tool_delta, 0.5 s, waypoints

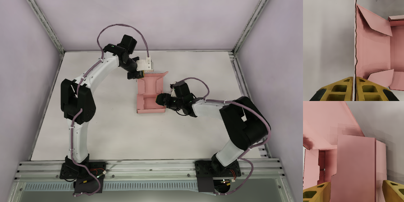R 58 802 447, -57 69 45, 78 62 4, 56. L -47 702 551, 47 86 20, 4 21 -98, 1. Camera 852, 0 87 49, 100 0 0

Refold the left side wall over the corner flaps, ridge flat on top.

R498506500498499501499 L507500492502502501499
